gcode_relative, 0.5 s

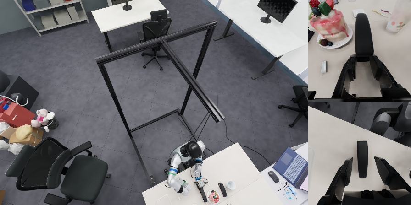R 194 -174 71, -31 -10 -95, -33 94 1, 51. L 330 -15 28, 83 -16 -53, -20 -98 -2, 31. Camera 138 -433 1800, -44 23 -87, 47 88 0

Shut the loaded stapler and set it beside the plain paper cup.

T1 G91 G1 X-0.3 Y0.4 Z0.2 A0.1 B0.1 C-0.1 S52.2
T2 G91 G1 X36.9 Y-7.5 Z-11.6 A1.8 B8.9 C0.3 S17.8
